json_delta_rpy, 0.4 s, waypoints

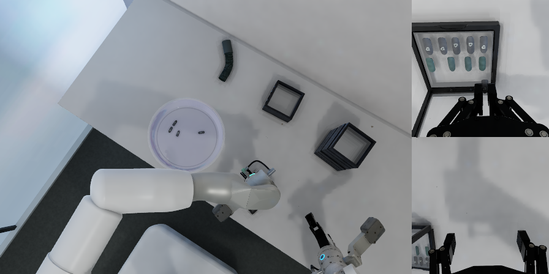R 469 -225 98, 36 12 -93, -30 -92 -24, 72. L 489 -15 34, 12 -3 -99, 28 96 1, 6. Camera 397 95 1158, 11 7 -99, 53 -85 0

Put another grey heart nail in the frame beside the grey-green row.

{"right": {"position": {"x": 0.1, "y": -0.1, "z": 0.0}, "rotation": {"roll": -0.1, "pitch": 0.0, "yaw": 0.0}}, "left": {"position": {"x": -0.8, "y": -0.3, "z": -3.0}, "rotation": {"roll": -0.3, "pitch": 0.4, "yaw": 0.4}, "grip": 0.05}}
